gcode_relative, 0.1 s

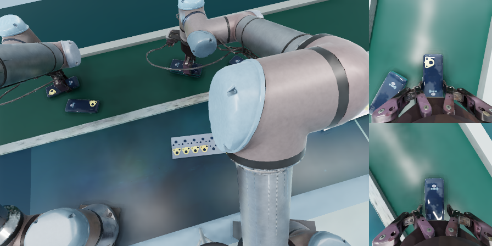R 642 43 20, 0 0 -100, 98 -18 0, 73. L 534 567 1, 0 -1 -100, 86 50 -1, 58. Camera 74 -1 748, 39 6 -92, 8 -100 -3

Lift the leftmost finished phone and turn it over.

T1 G91 G1 X-0.4 Y-0.1 Z9.7 A0.0 B0.0 C0.0 S87.6
T2 G91 G1 X-0.7 Y-0.3 Z9.6 A0.0 B0.0 C0.0 S21.8
